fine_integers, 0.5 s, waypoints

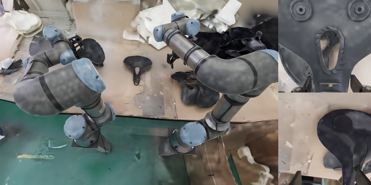R 446 -267 177, -43 -21 -88, 35 -93 5, 87. L 486 421 163, 31 -2 -95, -79 -56 -25, 66. Camera -172 -22 959, 46 1 -89, 6 -100 2
44577,-26678,17733,28757,5047,-7072,8742,48564,42142,16314,-26334,13953,-4382,6578

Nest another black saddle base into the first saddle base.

40260,-36260,19837,29621,2957,-8417,8739,48582,42174,16366,-26335,13953,-4381,2557
